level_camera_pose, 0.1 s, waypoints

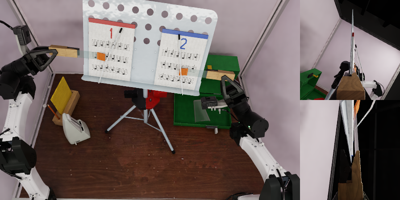R 251 601 465, -56 -70 45, -10 -49 -87, 26. L -300 549 527, 91 -37 20, 1 -46 -89, 25. Camera 1113, 1 85 53, 100 -1 0
R563650366444430545490451413026 L425637382591463520501454411025

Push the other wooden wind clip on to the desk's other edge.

R559650367446430546490451413000 L430637382591463517498455411000
